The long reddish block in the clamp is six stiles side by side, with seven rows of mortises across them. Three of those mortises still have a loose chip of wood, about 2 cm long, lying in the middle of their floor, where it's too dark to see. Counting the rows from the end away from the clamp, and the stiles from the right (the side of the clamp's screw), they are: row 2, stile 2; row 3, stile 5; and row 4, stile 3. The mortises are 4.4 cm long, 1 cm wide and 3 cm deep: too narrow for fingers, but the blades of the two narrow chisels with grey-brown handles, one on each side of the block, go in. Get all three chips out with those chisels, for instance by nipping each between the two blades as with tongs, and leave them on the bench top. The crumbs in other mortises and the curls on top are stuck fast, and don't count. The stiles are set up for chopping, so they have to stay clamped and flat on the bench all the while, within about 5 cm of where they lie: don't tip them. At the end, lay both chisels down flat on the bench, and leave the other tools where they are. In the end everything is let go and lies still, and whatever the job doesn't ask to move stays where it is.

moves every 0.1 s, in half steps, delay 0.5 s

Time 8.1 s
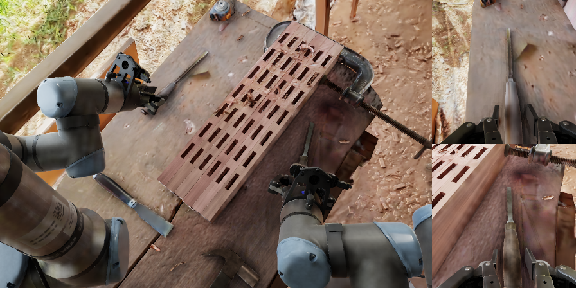C570 R541682295520577561595500469042 L451683356540580545575500434042

R502510500 L498510500
R502510500 L498510500
R502508500 L498510500
R500508500 L498508500
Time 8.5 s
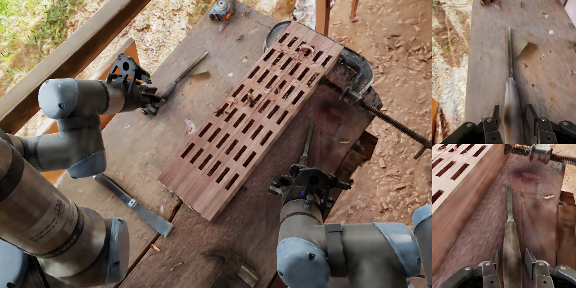C570 R541684295520577561595500469042 L451684356540580545575500434042

R500508500 L498508500
R500508500 L498506500
R500506500 L498504500
R502504500
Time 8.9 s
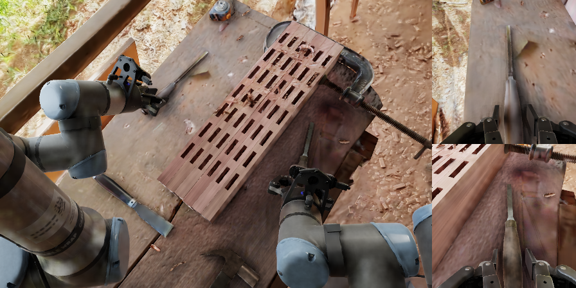C570 R541685295520577561595500469042 L452685356540580545575500434042

hold
hold
hold
hold
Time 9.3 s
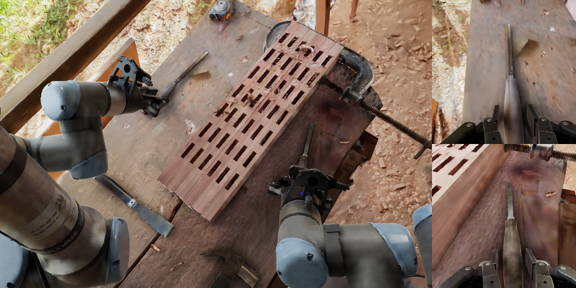C570 R540685295520577561595500469042 L451686356540580545575500434042

hold
R500500500500500500460 L500500500500500500460
R500500500500500500460 L502500500500500500460
R500500500500500500460 L502500500500500500460
hold
R500500500500500500473 L502500500500500500466
